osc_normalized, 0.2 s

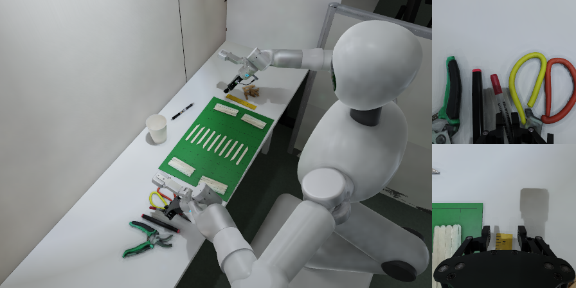R 594 -285 56, 53 3 -85, 6 -100 0, 35. L 465 374 47, 63 13 -76, 13 -99 -6, 10. Camera 35 721 1131, 32 -51 -80, -85 -53 0

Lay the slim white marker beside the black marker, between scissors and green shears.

[0.000, 0.000, 0.000, 0.000, 0.000, 0.000, -0.01, -0.015, 0.062, -0.080, -0.001, -0.009, 0.011, 1.00]
